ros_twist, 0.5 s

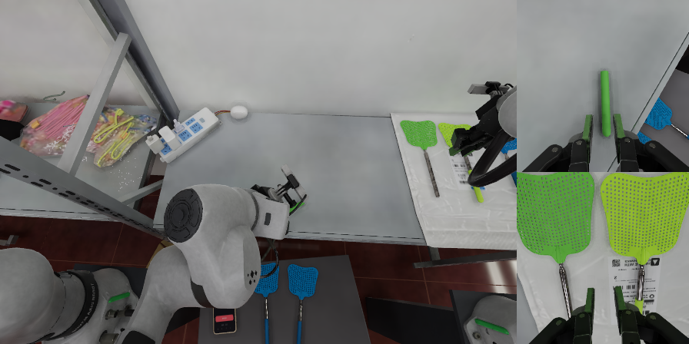R 433 -450 60, 0 1 -100, 1 -100 -1, 27. L 235 44 57, 29 -41 -87, -82 -58 0, 27. Camera 66 71 654, 42 6 -91, 7 -100 -3

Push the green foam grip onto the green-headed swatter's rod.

right_twist: {linear: {x: 0.000, y: 0.057, z: -0.001}, angular: {x: -0.01, y: -0.02, z: 0.00}}
right_gripper: {position: 0.027}
left_twist: {linear: {x: 0.000, y: 0.000, z: 0.000}, angular: {x: 0.00, y: 0.00, z: 0.00}}
left_gripper: {position: 0.027}
